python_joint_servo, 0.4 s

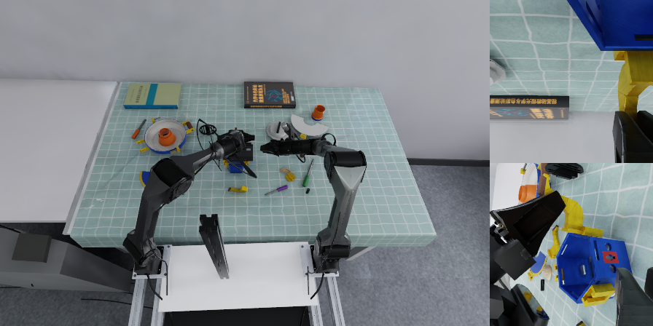R joints 0 120 -65 84 58 -63, 412 -107 91, 25 84 -48, 19 -53 -83, 15. L joints -46 122 -95 48 43 106, 462 10 113, 70 1 -71, -1 100 1, 9. Camera -194 -8 968, 52 -2 -85, -1 -100 2
right.servo_j([0.004, 2.099, -1.143, 1.467, 1.008, -1.092])
right.gripper.move(0.015)
left.servo_j([-0.798, 2.133, -1.660, 0.836, 0.749, 1.855])
left.gripper.move(0.009)

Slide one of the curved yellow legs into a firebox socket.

left.servo_j([-0.793, 2.133, -1.651, 0.841, 0.739, 1.838])
left.gripper.move(0.000)
